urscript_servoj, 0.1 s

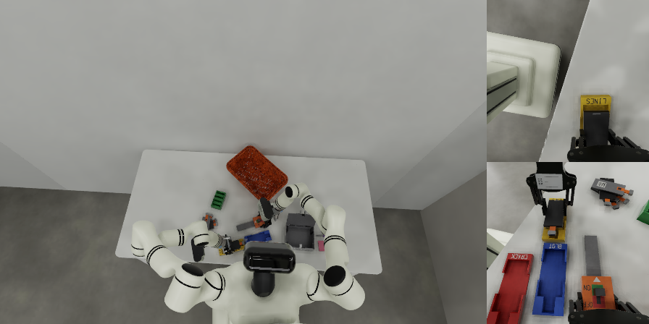R joints 65 106 -136 -39 94 62 -86, 344 -22 18, -12 40 -91, 96 28 0, 48. L joints -35 -79 158 108 -49 -45 -181, 216 128 35, 9 -29 -95, 96 27 1, 39. Camera -90 48 1405, 48 1 -87, 0 -100 -1
servoj([1.1260, 1.8552, -2.3700, -0.6726, 1.6468, 1.0902, -1.4969]) # right
rq_move(55) # right
servoj([-0.6058, -1.3776, 2.7585, 1.8926, -0.8487, -0.7916, -3.1616]) # left
rq_move(91) # left

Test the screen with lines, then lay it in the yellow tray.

rq_move(106) # right
servoj([-0.5777, -1.3426, 2.7718, 1.8697, -0.8891, -0.6963, -3.0839]) # left
rq_move(136) # left
